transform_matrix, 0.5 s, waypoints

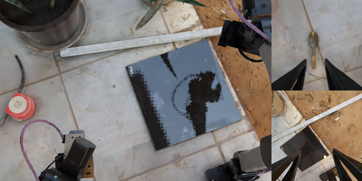R 331 -405 221, 23 -15 -96, -59 -81 -1, 78. L 203 132 67, 31 -9 -94, -30 -95 0, 44. Camera 94 -8 1103, 23 -9 -97, -35 -94 0
right matrix: 0.776 -0.586 0.234 0.331 -0.566 -0.810 -0.153 -0.405 0.279 -0.014 -0.960 0.221; gripper: 0.078
left matrix: 0.901 -0.302 0.313 0.203 -0.286 -0.953 -0.095 0.132 0.327 -0.004 -0.945 0.067; gripper: 0.044

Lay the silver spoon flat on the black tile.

right matrix: 0.776 -0.585 0.234 0.331 -0.565 -0.811 -0.153 -0.406 0.279 -0.014 -0.960 0.221
left matrix: 0.900 -0.297 0.320 0.207 -0.282 -0.955 -0.095 0.148 0.333 -0.005 -0.943 0.018; gripper: 0.045
